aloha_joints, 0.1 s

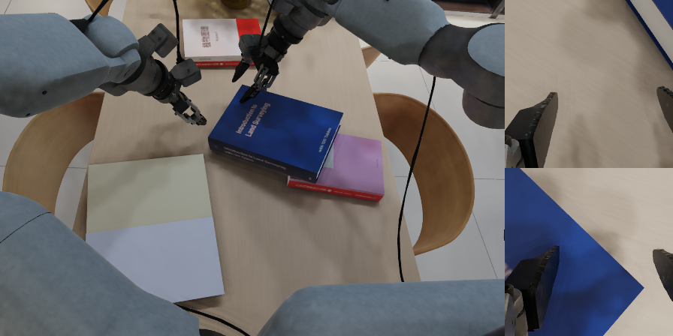R joints -148 -91 97 31 55 -6 -74, 619 128 70, -10 48 -87, 96 28 5, 63. L joints -61 -43 120 -88 -86 18 31, 568 227 45, 28 -41 -87, -83 -56 0, 63. Camera 11 199 718, 52 -12 -85, -6 -99 10
[-1.062, -0.751, 2.093, -1.541, -1.505, 0.317, 0.538, 0.63, -2.588, -1.589, 1.687, 0.538, 0.951, -0.101, -1.289, 0.63]

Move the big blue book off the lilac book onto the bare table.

[-1.068, -0.750, 2.091, -1.545, -1.504, 0.325, 0.540, 0.62, -2.571, -1.569, 1.689, 0.578, 0.953, -0.114, -1.280, 0.63]
